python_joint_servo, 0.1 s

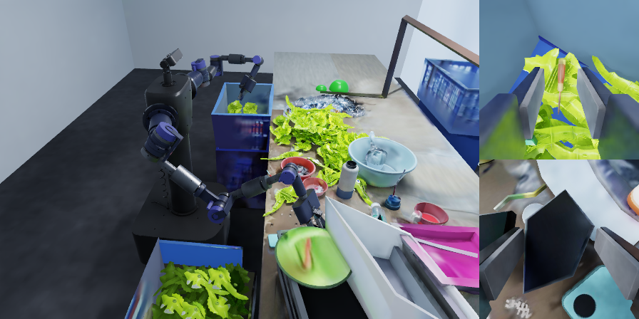R joints 142 -67 -79 -69 -6 95 20, 736 -534 73, 45 -28 -85, -49 -87 2, 57. L joints -9 -13 6 -100 -112 114 133, 258 699 153, -44 -25 -86, -49 87 0, 26. Camera 494 -1560 1135, -9 82 -56, 99 11 0
right.servo_j([2.471, -1.177, -1.385, -1.211, -0.101, 1.665, 0.354])
right.gripper.move(0.057)
left.servo_j([-0.150, -0.220, 0.105, -1.737, -1.962, 1.991, 2.318])
left.gripper.move(0.026)

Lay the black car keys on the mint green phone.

right.servo_j([2.332, -1.195, -1.381, -1.428, -0.196, 1.813, 0.543])
right.gripper.move(0.016)
